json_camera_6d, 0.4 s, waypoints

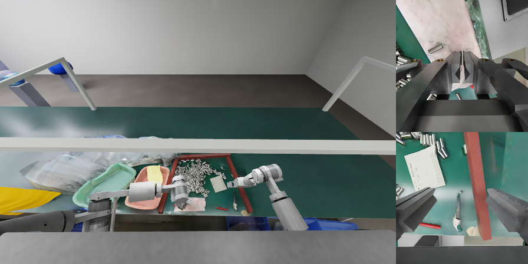R 253 352 874, 0 48 88, 100 -1 0, 74. L -90 472 869, 0 72 70, -39 64 -66, 5. Base. Camera 966, -1 -72 -70
{"right": {"position": [0.253, 0.352, 0.874], "rotation": [-0.010, -0.878, 0.479, 1.000, -0.010, 0.003], "gripper": 0.074}, "left": {"position": [-0.090, 0.472, 0.869], "rotation": [0.922, 0.270, -0.277, -0.387, 0.642, -0.662], "gripper": 0.005}, "base": [0.000, 0.000, 0.000]}

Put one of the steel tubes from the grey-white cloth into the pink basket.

{"right": {"position": [0.253, 0.351, 0.874], "rotation": [-0.010, -0.878, 0.478, 1.000, -0.010, 0.003], "gripper": 0.074}, "left": {"position": [-0.087, 0.463, 0.860], "rotation": [0.919, 0.263, -0.293, -0.393, 0.665, -0.635], "gripper": 0.001}, "base": [0.000, 0.000, 0.000]}
